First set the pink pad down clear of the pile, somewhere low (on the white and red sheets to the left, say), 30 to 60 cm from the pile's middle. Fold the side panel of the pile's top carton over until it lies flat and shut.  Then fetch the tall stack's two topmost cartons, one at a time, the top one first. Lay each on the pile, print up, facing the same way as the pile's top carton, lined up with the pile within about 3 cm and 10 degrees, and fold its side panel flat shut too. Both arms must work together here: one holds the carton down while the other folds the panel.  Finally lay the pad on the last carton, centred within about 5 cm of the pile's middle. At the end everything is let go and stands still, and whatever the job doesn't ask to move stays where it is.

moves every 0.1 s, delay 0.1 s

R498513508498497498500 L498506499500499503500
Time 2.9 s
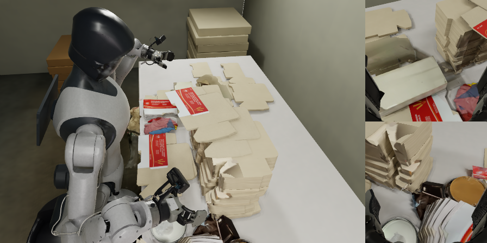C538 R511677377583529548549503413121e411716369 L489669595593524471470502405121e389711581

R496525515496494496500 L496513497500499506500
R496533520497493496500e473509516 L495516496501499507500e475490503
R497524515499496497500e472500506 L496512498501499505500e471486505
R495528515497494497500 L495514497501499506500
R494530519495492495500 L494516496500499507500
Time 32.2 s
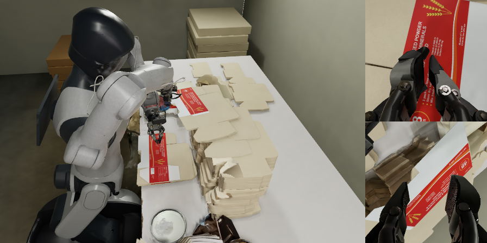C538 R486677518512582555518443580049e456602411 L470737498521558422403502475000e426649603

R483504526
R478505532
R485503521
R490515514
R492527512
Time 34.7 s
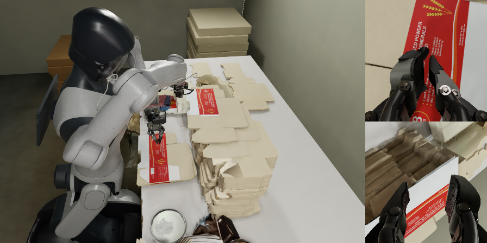C538 R500679530512583555517444581049e463608424 L470737498521558422403502475000e426649603

R502492471e492490476
R505489463e489489470
R505492475
R504495475
R503498469
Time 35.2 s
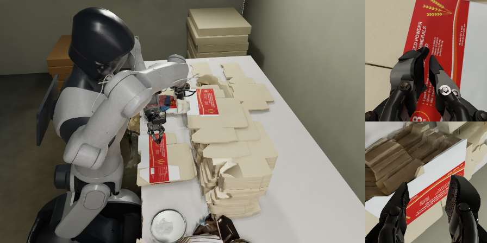C538 R501675518512583555517444581049e459604414 L470737498521558422403502475000e426649603

R506497462
R504497475
R504497475e491496482
R503498469e489496478
R506498463
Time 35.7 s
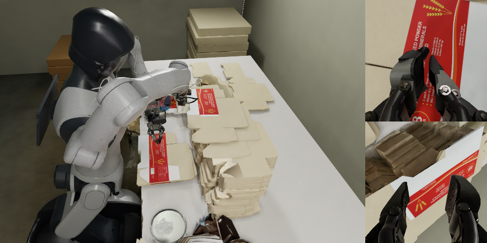C538 R503674504512583555517444581049e457603403 L470737498521558422403502475000e426649603

R504497474
R503497480
R502498481
R502499481
R501499484e492498492
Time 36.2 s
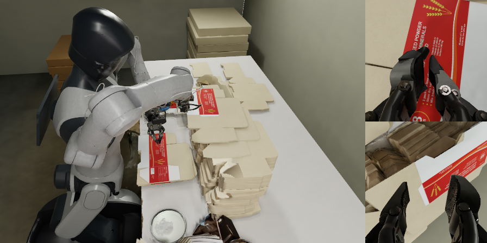C538 R505674491512582555517443581049e453604394 L470737498521558422403502475000e426649603

R501499487e492496495
R501499490
R500499492
R500499493
R500499494
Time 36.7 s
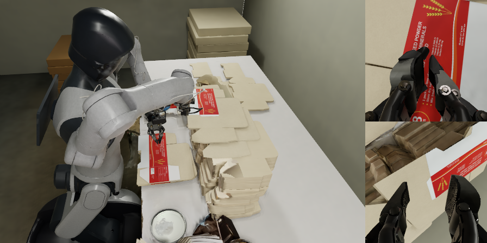C538 R506673486512582555517443581049e451603391 L470737498521558422403502475000e426649603

R500500494
R500500494
R500500495e495496501
R499499497e495496502
R499500499
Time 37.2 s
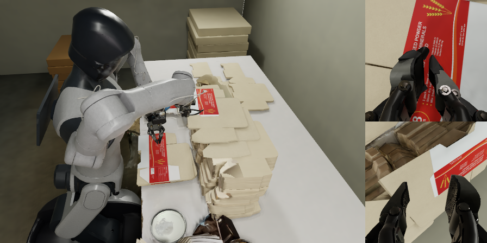C538 R506673484512582556517443580049e450603389 L470737498521558422403502475000e426649603

hold
R498500500
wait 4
R500501497 L501485501
R500501494500501500500 L503470501
R501502492 L506461501501500499500
R501501495 L505473500
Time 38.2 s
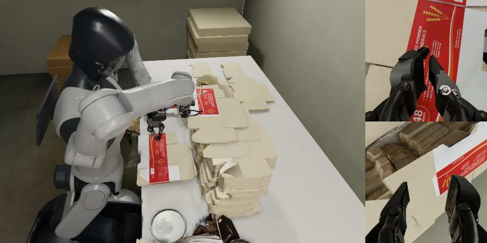C538 R506674482512583555517444581049e449603389 L470730499520559422403501475000e421647604

R501501495 L505472500500502498500
R501501493 L502468502501503500500
R501501492500501500500 L506461502
R501501495 L505473501500501498500
R501501495 L503473501501503498500
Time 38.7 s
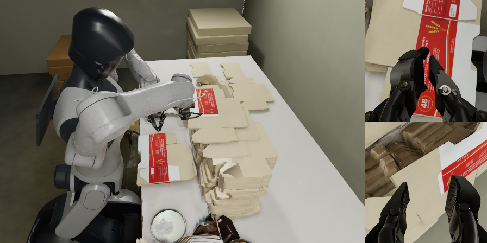C538 R506674480513583555518444581049e448603386 L471715500518560422402501478000e413646606

R501502493 L502468503502504500500
R501501492e495498498 L505460503502504499500
R501501495500501500500e495498500 L505473503
R502501494 L505474503502502498500
R501502494 L502469504502504499500
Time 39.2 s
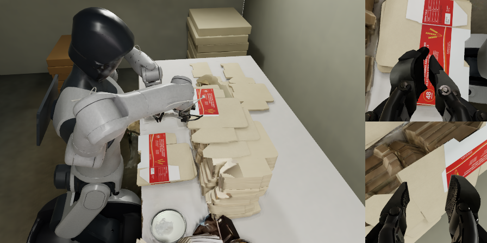C538 R506675477513583555519444580049e446603385 L472701500513562423401501484000e410644606

R501502492 L505461505503504498500
R500501494 L505474504502502499500
R501501495500501500500 L506474504502502499500
R501501494 L505469505503502500500
R501502492 L509462505503502499500
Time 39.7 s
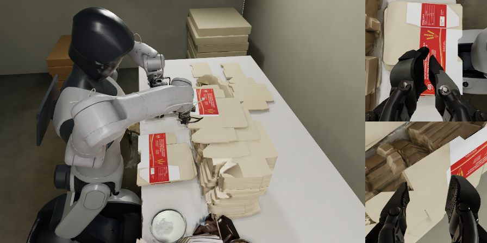C538 R506675474513583555519444580049e445604383 L472687502509565424401501489000e410639605

R501501494 L507475504502502499500
R501501494500501500500 L513478504502498499500
R501501493 L518474505502494500500
R501502492 L523468506503493499500
R501501495 L515480504502496499500
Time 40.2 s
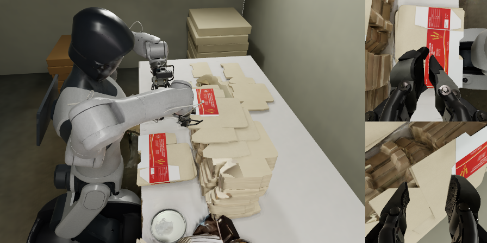C538 R506676471514583554520444580049e444604381 L478673504511568427401501486000e412632602

R501501494500501500500 L521488503501491499500
R501502491 L530492504501485500500
R501502492 L524493503501489500500
R500502492501501500500 L524497502501488500500
R500502490 L531500502500483500500
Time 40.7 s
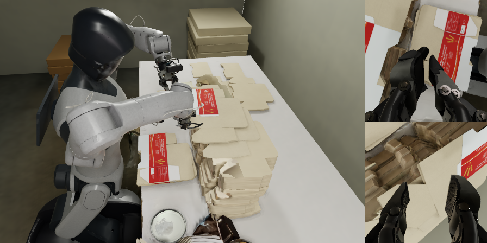C538 R506677468514583554521444580049e443605379 L490667506524569432405502468000e414625599

R501502488500502500500 L535502502500481500500
R502502488 L535504503500481500500
R502502488 L534505503500481500500e516490491
R501502488 L534505502500481501500
R500502489501501500500 L534505501500482501500
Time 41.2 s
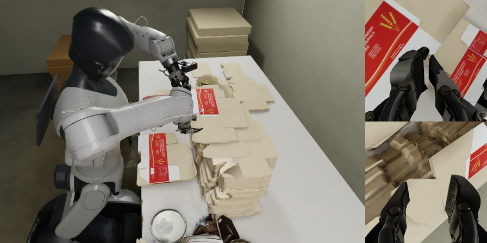C538 R506678462515583554522444580049e441607375 L508668507547569444422502437000e420620594

R501502488 L535504501500482500500
R501502489500502500500 L535506501500482500500
R501502490 L535507499501483500500
R501502493 L525506498501489501500
R501502493 L524508496500492501500
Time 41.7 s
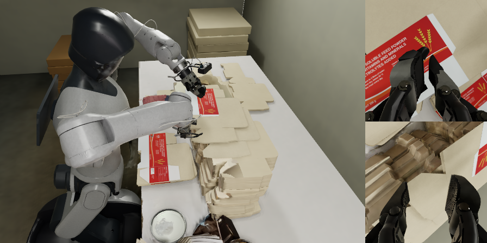C538 R506679457516583554524444579049e439609371 L525671508562569462446502416000e430613585

R500501493 L531511496499490500500
R501501492 L532514495500489500500
R501501495 L520510496500493500500
R501501496 L515509495
R500501496500501500500 L516509495500498501500
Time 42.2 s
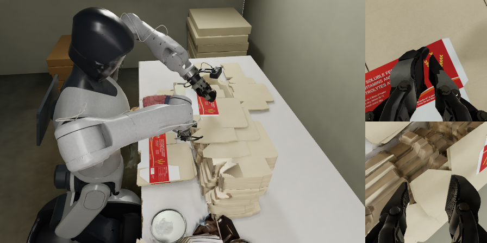C538 R506680454516583554524444579049e438610369 L538675506567569471459502409000e440612577

R500501496 L515510495
R501501497 L512507495
R501501497 L510506496500499500500
R501500497 L508505497
R500500498 L506505497
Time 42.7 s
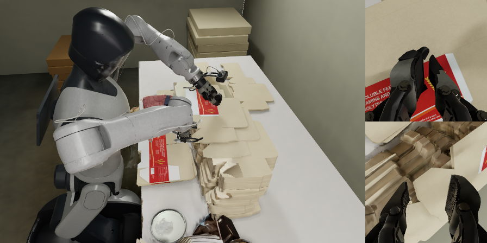C538 R506680453517583554525444579049e437610369 L544679504567569473461502408000e446613573

R501500498 L505504498
R501501498e497497502 L505503498
Re497497502 L505502498499499500500
L505503498
R500500499 L504503498
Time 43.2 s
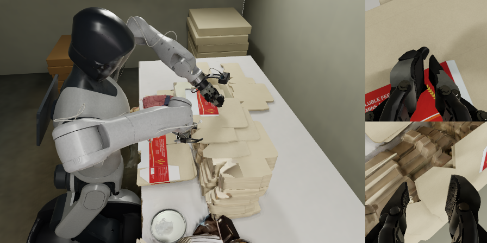C538 R507680452517583554525444579049e437610369 L546680503567569473462502408000e448614571

L502502499
hold
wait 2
L502500499
L504501499
L506502499
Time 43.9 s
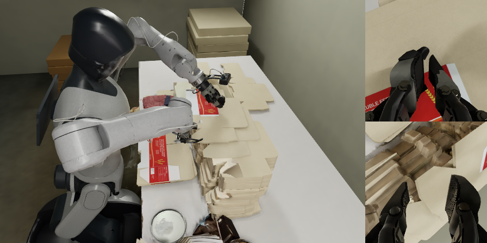C538 R507680452517583554525444579049e437610369 L547681503567569473462501408000e449614570

L505502499
L505501500
L505501500
L505502500
L504503500
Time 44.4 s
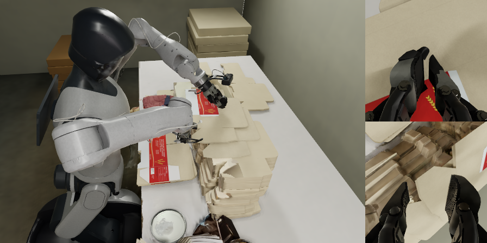C538 R506680452517583554525444579049e437610369 L550681503567569473462501407000e451615569

L505502500
L506502500500499499500
L506502500
L504502500
L503503500
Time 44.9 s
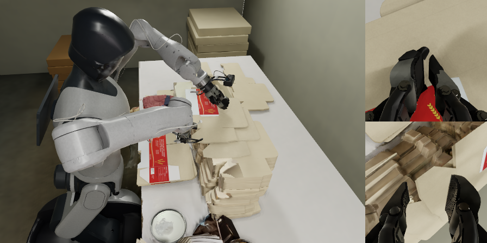C538 R506680452517583554525444579049e437610369 L552682502568568474463501407000e452616568

L501504500
L500506500
L500506500
L499507501
L499507501
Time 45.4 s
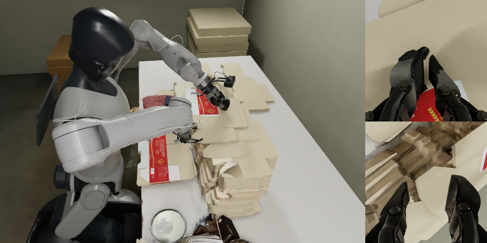C538 R506680452517583554525444579049e437610369 L553684502568568473463501407000e453617568

L499507501
L500507501
L500500500
L500500500500500500500
hold
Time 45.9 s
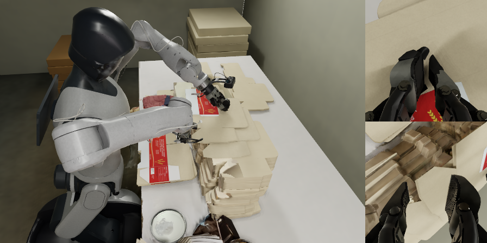C538 R506680452517583554525444579049e437610369 L553685502569568473463501407000e453617568

hold
L492501500
L486502500
L482501499
L481501499
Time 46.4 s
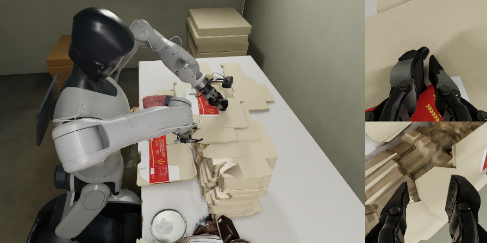C538 R506680452517583554525444579049e437610369 L550685502569567474463501407000e452617569

L481502498
L484502498
L486502498
L491502499
L493502499
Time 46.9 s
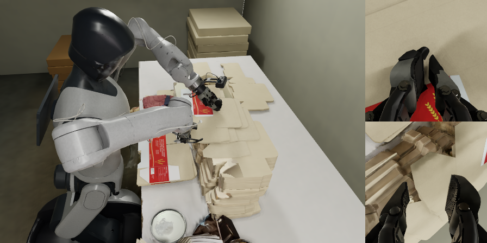C538 R506680452517583554525444579049e437610369 L544685502569567473463501407000e449615572

L493502499
L491502499
L491502499
L492502499
L492502499
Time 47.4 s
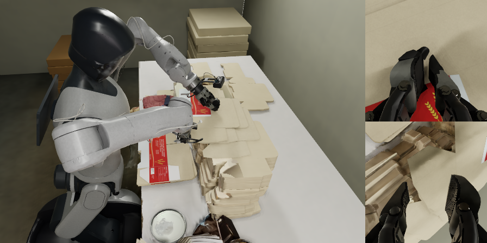C538 R506680452517583554525444579049e437610369 L541684502569567473463501407000e447615574

L494502499
L496502499
L497502499
L497502499
L498502499
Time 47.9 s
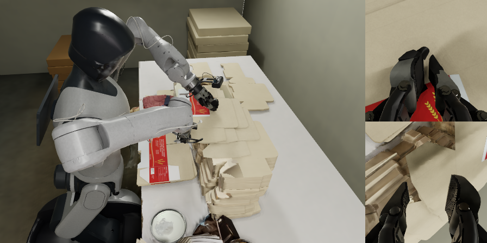C538 R506680452517583554525444579049e437610369 L540684502569567473463501407000e447615574

L499502500
L499502500
L499502500
L499502500
L499502500
R498501500500501500500 L499502500
R496502501
R495502501
R496502501501502500500
R496502500
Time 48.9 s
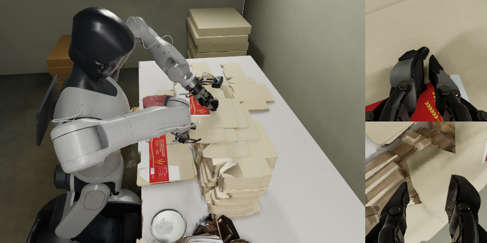C538 R505681452517583554525444579049e436610368 L540684502569567473463501407000e447615574

R495502500
R495502501
R495502501500502500500
R497503500
R499504500
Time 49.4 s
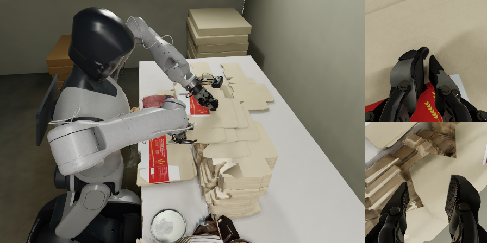C538 R503682453519582554527443578049e435611367 L540684502569567473463501407000e447615574

R501506500
R500506500
R500507499
R500506499
R500506500
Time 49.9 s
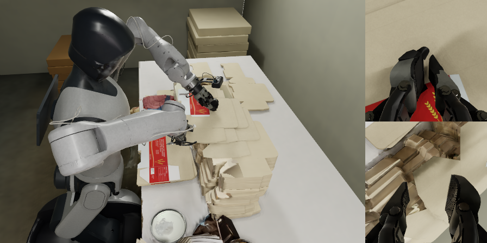C538 R503684453519582553527443578049e435611367 L540684502569567473463501407000e447615574

R500506500
R500505500
R500503500
hold
hold
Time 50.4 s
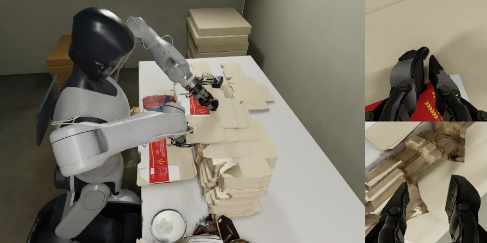C538 R503686453519582553528443578049e436611367 L540684502569567473463501407000e447615574

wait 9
R500499501
R500499504
R500499506
R500499507
R501499507
R501495506502499498500
R500491504503499496500
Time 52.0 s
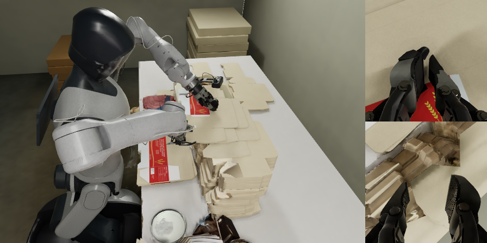C538 R502686456519582554527443577049e436611368 L540684502569567473463501407000e447615574

R499486503507499492500
R498482504510498488500
R498478505512498486500
R497476506513498486500
R496478506513498486500 L499502499
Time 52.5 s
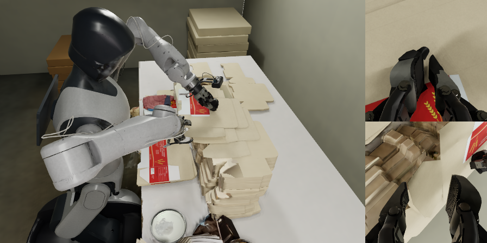C538 R502679458531570565514429569050e431617360 L540684502569567473463501407000e447615574

R496480507513498486500 L499502499
R497488504508498492500
R497495501503499498500e499512493 L499502500
hold
L499502499
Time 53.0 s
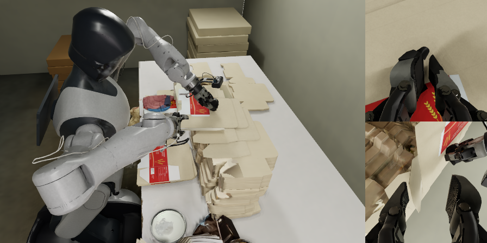C538 R502673460538555574501419559050e427627352 L540684502569567473463501407000e447615574

L499502499
L499502500
hold
L499502499
R501510495 L499502499
R501520489500501500500
R500520498
R499514509
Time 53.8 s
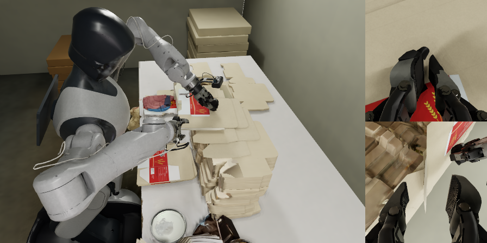C538 R502677458539555574501420560050e428630351 L540684502569567473463501407000e446615574

R508509511 L498491500
R518506507 L497480501
R516502502499500501460 L496471504
R506502500499500501460 L497467507
R501500500500500500461 L494470510
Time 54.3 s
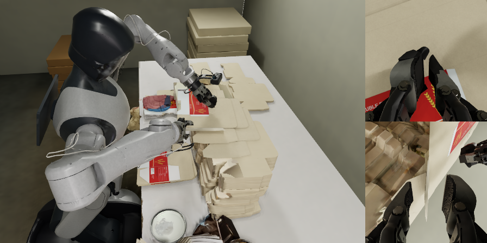C538 R506680461539555574501420559030e433626354 L537679503567569473462501407000e443613575

R501500500500500500480 L491472511
R501499500500500500494 L489475513
L488477514
R501487499508501500500 L487478515
R501476497515501500500 L487476514
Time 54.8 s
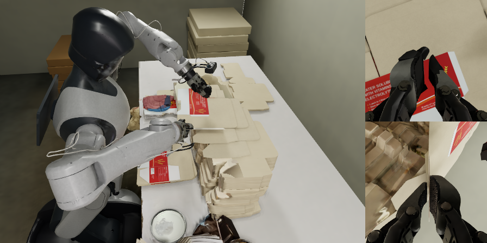C538 R507680461539554575501419558002e433627354 L530669508567569473462500407000e434610580

R500470498519500500498 L488475513
R499468500520500500498 L489474513
R500466502519500500498 L491473512
R500463503518500500498 L492472511
R500477501510500500498e499518495 L497480507
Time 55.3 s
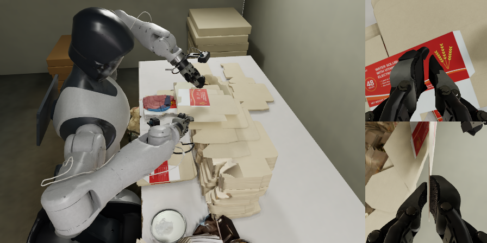C538 R507665462539529587501405531002e429641347 L523659514567569473462500407000e425610585

R500491500504500500498e500510497 L502488503
L503494502
L503494502
L503494502
L503495502
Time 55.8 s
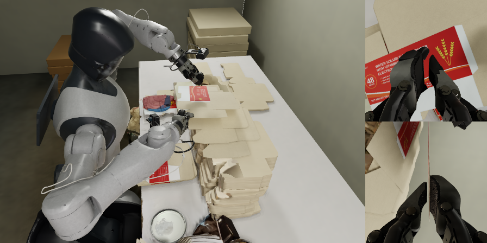C538 R507661462539523589501403525002e429645346 L522656515568569473462501407000e423610586

L503496501
L502497501
L502498500
hold
hold
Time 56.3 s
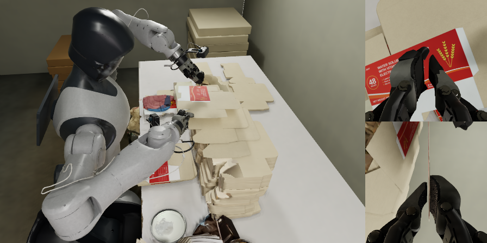C538 R507661462539523589501403525002e429648346 L523655515569568473463501407000e423610586

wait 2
R488506493502497496498 L489501498500507500500
R476512486505493493498 L477502495500515500500
R477504491508494495498 L479503497500512501500
R479503488510495494498e479595517 L484503498500509501500
R475510484509493493498e465568519 L483503497500510500500
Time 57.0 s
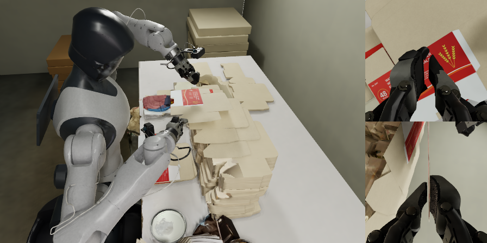C538 R500666459534518592492403522002e426678346 L516655513564568463449501414000e419613590

R473517483507492493498 L481503497500511500500
R484512488504496496498 L487503499500507500500
R484513489503497496498 L488502499500507501500
R477517487503495492498 L483503497501510501500
R474522484503494491498 L481503497501512500500
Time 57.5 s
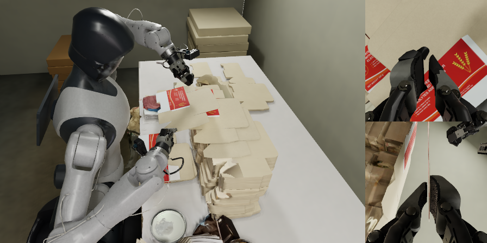C538 R488672453524507597477404513002e410698354 L509656512557568453435501424000e416618594

R484515489502497495498 L486502497500508500500
R485515489502498495498 L487502498500507500500
R479519487502497491498 L482502496500511500500
R477523485503498491498 L480502496500512501500
R486515489502499495498 L487502498500507501500
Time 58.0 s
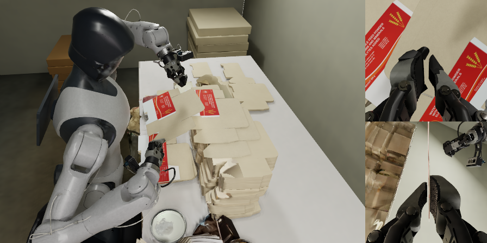C538 R477681447516500599461408507002e394705362 L501657510547568444423502437000e413622597

R486516490501501495498 L488502498500507500500
R480520488501501492498 L483503496500510500500
R477524486502501492498e461488515 L481503497500511500500
R486516490501501496498e475483502 L488502498501507501500
R485519490500502498498 L488502498501508501500
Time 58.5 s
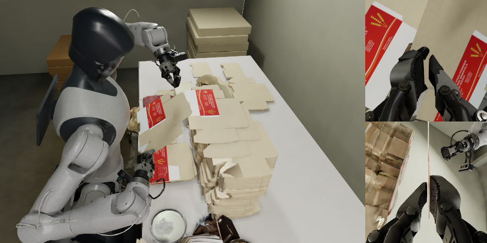C538 R468690442516496599449414504002e379704371 L494657509538568437414502449000e412625600

R480522488500503495498 L483502496500511500500
R479526485500505496498e466475513 L481503497499511500500
R487517489500504498498e479472498 L487503498500508501500
R486520489499504502498 L487504497500508501500
R482524487499505501498 L483505496500510501500
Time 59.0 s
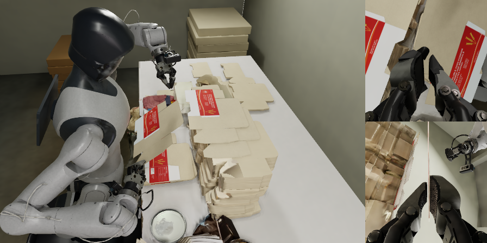C538 R459699436520494598443418507002e366695375 L487658508527568432407502464000e411628601

R480528484499507501498e476475513 L480506496500512501500
R488518489499505502498e486478503 L486505497500508501500
R489520489499506508498 L485512496500509501500
R489526485499508511498 L478519494501514500500
R492522487499507510498 L482517496501511501500
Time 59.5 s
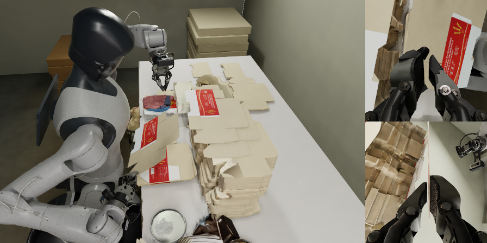C538 R452710430530498595449415514002e358686380 L479662506514568428402502483000e411630601

R499512494500503510498 L487522496500507501500
R505507498500502511498e503492490 L488531495500508501500
R507508498500501512498e505491487 L485537495500509502500
R508506502499500513498 L490538496500506502500
R511504505499499513498 L493539496500504501500
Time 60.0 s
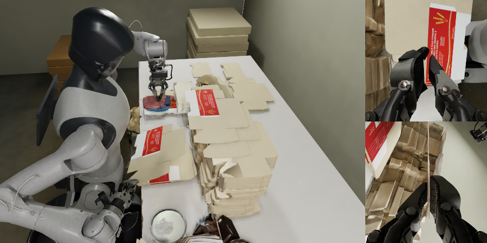C538 R453717427535505593468407517002e357682379 L473675503504569427400503497000e413633603

R512502507499498512498 L494539496500503501500
R508500505499498507498 L495524497
R508501506499498507498 L496525497
R510504507498498511498 L499532497
R511504508498498511498 L497537497
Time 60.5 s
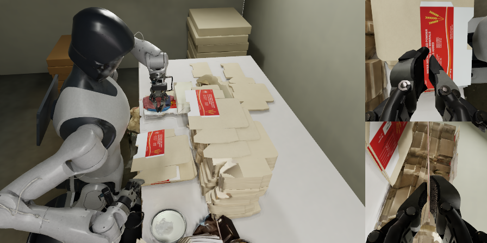C538 R457719429532513594487403518002e361682373 L472690502502569427400504500000e415637603

R507510505497498505498 L497536497
R503518502496499501498 L496538497
R502523500496500500498 L496539497
R501514500 L495525497
R501513500494500499498 L496525498
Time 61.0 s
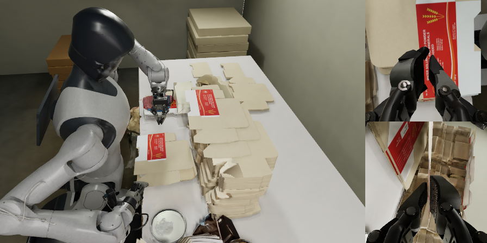C538 R459727430530520593493403523002e366683368 L472707501502569427400503501000e420640603

R502518500489500498498 L498531498
R502520501488501498498 L496539498
R501512502493501499498 L496525499
R500511503493501500498 L495525499e510511499
R501516503489500499498 L497532499e513513498
